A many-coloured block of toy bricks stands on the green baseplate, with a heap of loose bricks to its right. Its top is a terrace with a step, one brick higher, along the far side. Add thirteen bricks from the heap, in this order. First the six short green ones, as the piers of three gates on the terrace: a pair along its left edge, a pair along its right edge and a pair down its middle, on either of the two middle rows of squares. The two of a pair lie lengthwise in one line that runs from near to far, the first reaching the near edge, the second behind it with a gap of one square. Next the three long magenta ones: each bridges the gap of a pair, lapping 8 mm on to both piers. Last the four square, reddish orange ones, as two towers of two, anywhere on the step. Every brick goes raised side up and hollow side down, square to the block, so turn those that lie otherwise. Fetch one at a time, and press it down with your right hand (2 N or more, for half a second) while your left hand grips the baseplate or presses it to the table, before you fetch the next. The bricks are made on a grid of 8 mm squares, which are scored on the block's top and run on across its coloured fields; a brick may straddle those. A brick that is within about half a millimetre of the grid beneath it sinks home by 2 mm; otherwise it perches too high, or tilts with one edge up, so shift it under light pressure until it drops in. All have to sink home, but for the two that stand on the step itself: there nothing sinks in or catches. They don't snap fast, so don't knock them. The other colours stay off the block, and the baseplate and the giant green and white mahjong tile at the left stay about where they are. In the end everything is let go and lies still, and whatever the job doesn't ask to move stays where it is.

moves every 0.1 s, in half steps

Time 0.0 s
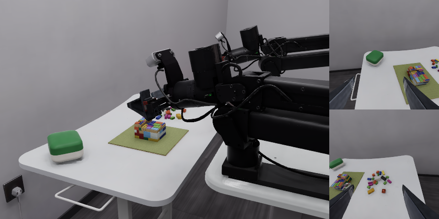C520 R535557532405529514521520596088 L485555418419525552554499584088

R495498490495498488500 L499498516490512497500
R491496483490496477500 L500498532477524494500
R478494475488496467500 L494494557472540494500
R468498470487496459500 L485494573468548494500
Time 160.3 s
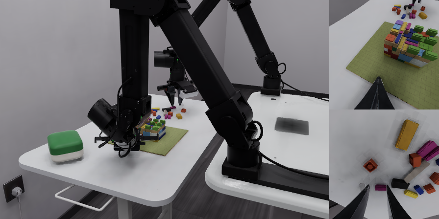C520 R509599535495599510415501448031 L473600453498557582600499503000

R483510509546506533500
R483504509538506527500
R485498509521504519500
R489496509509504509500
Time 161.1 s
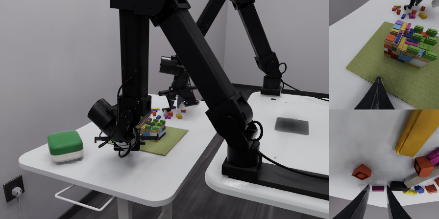C520 R507602536482594530414500449031 L473600453498557582600499503000

R496504506
R496504506
R496502506
R496502504
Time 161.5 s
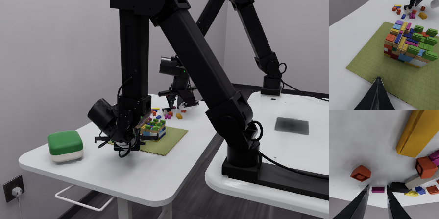C520 R507602537482594530414500450031 L473600453498557582600499503000

R498500504
R498500504
R498500504
hold
hold
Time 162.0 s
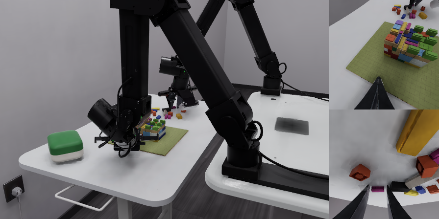C520 R507602537482594530414500450031 L473600453498557582600499503000

hold
hold
R500500500500500500486
R500500500500500500486
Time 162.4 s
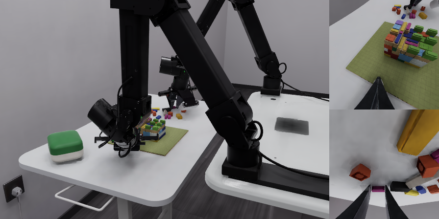C520 R507602537482593531414500450024 L473600453498557582600499503000

R500500500500500500492
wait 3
R500494500500500500506
R500488500
R500476494496502498500
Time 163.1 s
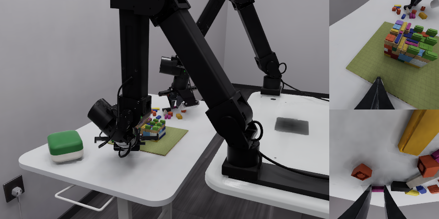C520 R507601537483594531414500450022 L473600453498557582600499503000

R495468488494504498500
R489462463479512491500
R488462441467520484500
R485460407448530480500
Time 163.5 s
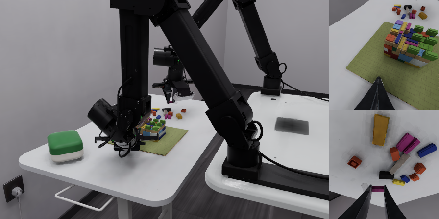C520 R503594530488598519410498457022 L473600453498557582600499503000

R490464386438538472500
R491462374428540473500
R491460372424542475500
R487456371422542481500
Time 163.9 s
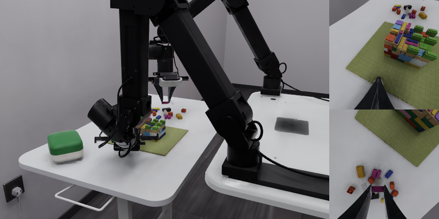C520 R498587509501597477402497482022 L473600453498557582600499503000

R483454369423542485500
R479452367421542494500
R471452368420542500500
R467452368420542506500
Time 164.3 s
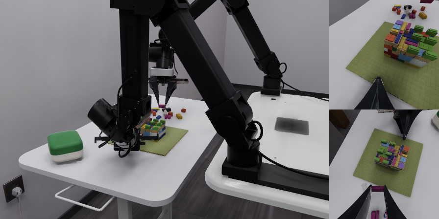C520 R495582486493577437401499510022 L473600453498557582600499503000

R461450368421542512500
R461464380427538517500
R460476395433534521500
R467488426451524517500
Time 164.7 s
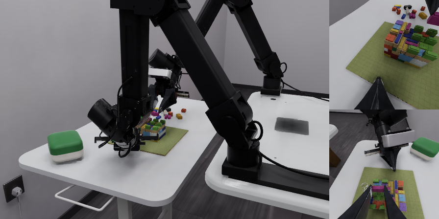C520 R491581466469546417406499534022 L473600453498557582600499503000

R476498450467514512500
R484502475480506507500
R491506489490502505500
R496508494
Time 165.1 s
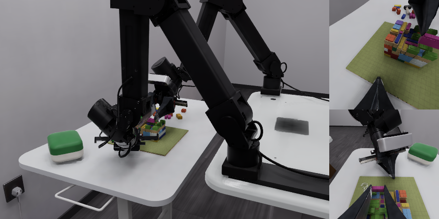C520 R488584462463536414408499539022 L473600453498557582600499503000

R498510496
R498508496
R498502496
R498494496
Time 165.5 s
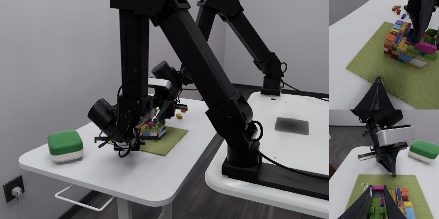C520 R488586462463536414408499539022 L473600453498557582600499503000

R498492496
R498492496
R498492496
R498494496
R500494496
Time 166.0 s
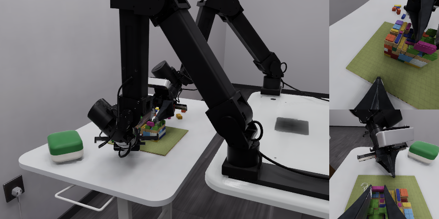C520 R488586462463536414408499539022 L473600453498557582600499503000

R502496498
R502496498
hold
hold
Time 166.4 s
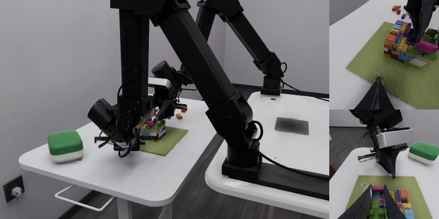C520 R488586462463535414408499539022 L473600453498557582600499503000

hold
R502502500 L500506500
R504504500 L498512500
R504506500 L500518496498500498500
R502508500 L502520494496498496500
R502510500 L505522490492496495500
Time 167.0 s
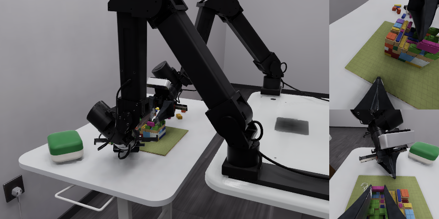C520 R488586461463535414408499539022 L473601453499556583600499502000

R502508500 L507528485488496495500
R502512502502502496500 L505528486488496495500
R504520504502502494500 L505526486490494495500
R506528506503504490500 L507526485490494495500
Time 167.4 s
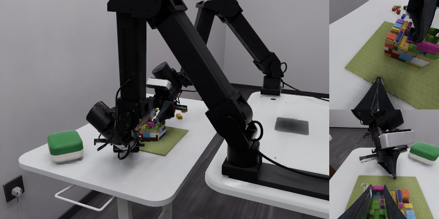C520 R488586461464534413408499538022 L473601453499555583600498502000

R511534507507506487500 L505524486490496495500
R509534507507506487500 L505524488488496495500
R509534507507504487500 L507526487488496495500
R511532507507504487500 L505524486488494497500
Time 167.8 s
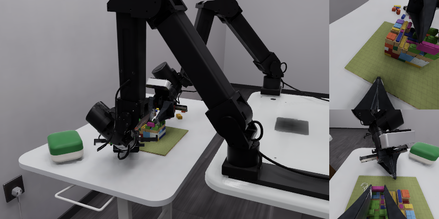C520 R488586461464533413408499538022 L473601453500555583600498502000

R511532507507504487500 L505524486488494497500
R511532507507504487500 L501514492492496499500
R511532507507504487500 L498504496496498502500
R506520506506504494500 L498498498498498502500
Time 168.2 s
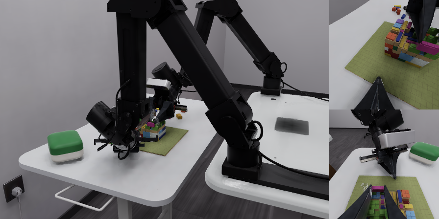C520 R488586461464533413408499538022 L473601453499555583600499502000

R502508502502502498500 L498492498
R500504502502502500500 L498490500
R500500500502500500500 L498490500
L496490502
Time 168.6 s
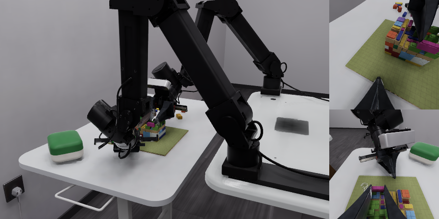C520 R488586461464533413408499538022 L473601452498558582600499504000

L496490504
L496490504
L496490504
L496490504
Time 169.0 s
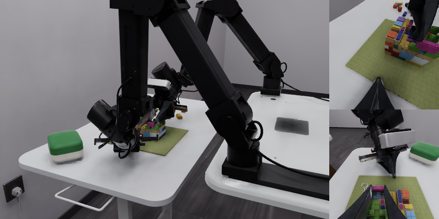C520 R488586461464534413407499538022 L473601452498558581600498504000

L496492504
L498492504
L498492504
L498492504
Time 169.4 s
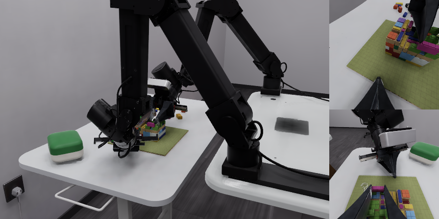C520 R488586461464534413407499538022 L473601452497558582600499504000

L500496504
L500498502
hold
hold
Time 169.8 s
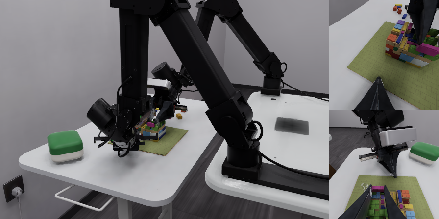C520 R488586461464534413408499538022 L472600453498557582600499503000

hold
hold
R500500502 L502508502
R502498504 L502514502
R502498504 L504518498498500498500
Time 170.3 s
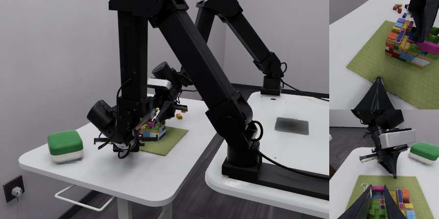C520 R488586461464534413408499538022 L472601453498556583600499503000

R502498504 L506518494496500496500
L507522489492498495500
R500500504 L509528485487496493500
R498500502 L509528485487494493500
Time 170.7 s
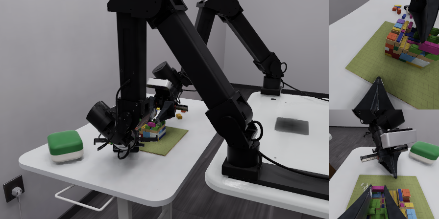C520 R489586461464535414408499538022 L472601453499556583600499502000

R498500500 L507528485488494495500
R500508502500502498500 L507526485488496495500
R500514504500502496500 L509526485488496495500
R504522506501504492500 L509526485487496493500
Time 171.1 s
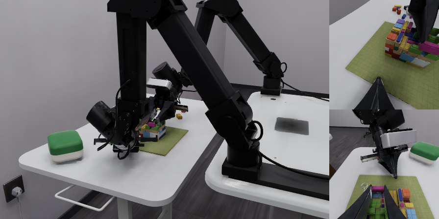C520 R489587461464534413407498538022 L472601453499555583600499502000

R507530508505504488500 L509526485487496493500
R505528508505504488500 L509524485490496495500
R505526508505504490500 L509524485490496495500
R505526508505506490500 L509524485490496495500
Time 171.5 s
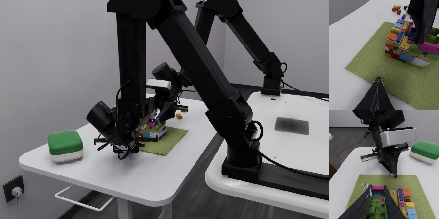C520 R489587461464535413407500538022 L472601453499555583600499502000

R504524506503506492500 L507522487490496495500
R504524506503504492500 L503514492492496497500
R504522506503504492500 L502504496496498500500
R502512504502502496500 L500498498
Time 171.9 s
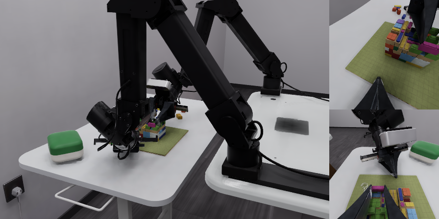C520 R489587461464534413408500538022 L473601453498555583600499502000

R498502502500502500500 L500492498498500500500
R496498500500502502500 L502492498
R496496500500500502500 L500490500
R498496500 L498490500
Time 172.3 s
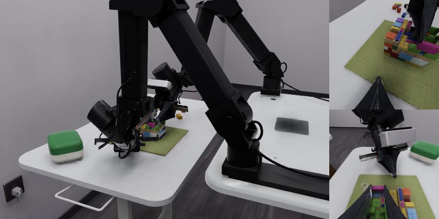C520 R489587461464534413408500538022 L473601453499557582600498503000

L496492502
L496492502
L496490502
L494490502
L496492504
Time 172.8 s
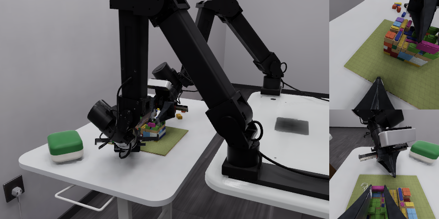C520 R489587462464535413408500538022 L473601452499558582600498503000

L496492504
L496492504
L496492504
L498494504
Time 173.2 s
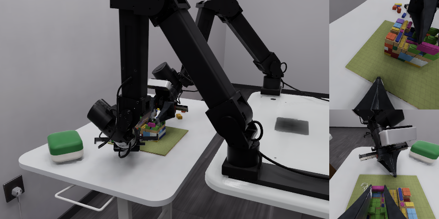C520 R489587462464535413408500538022 L473601453498557582600499503000

L500496502
hold
hold
hold
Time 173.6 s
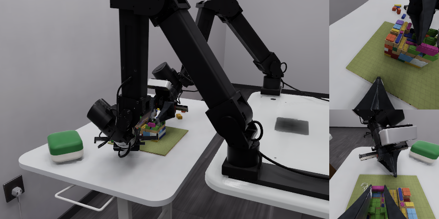C520 R489587462464535413408500538022 L473601453498557582600499503000

hold
R498498500498500500514
R498498500498500500510
R498492498498500502506
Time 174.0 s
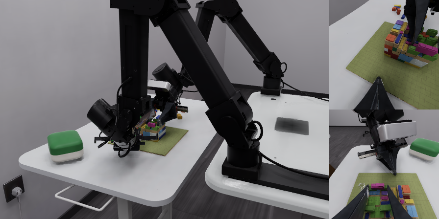C520 R489588462463536414408500539033 L473600453499557582600499503000

R498480496
R498474496
R496466496
R498464504502504502500
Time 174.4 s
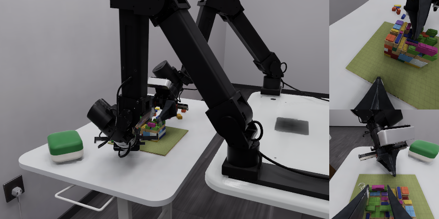C520 R489586463463537415408500540032 L473600453499557582600499503000

R501466514508508497500
R505470538519524491500
R510476557531536484500
R514492581540550473500
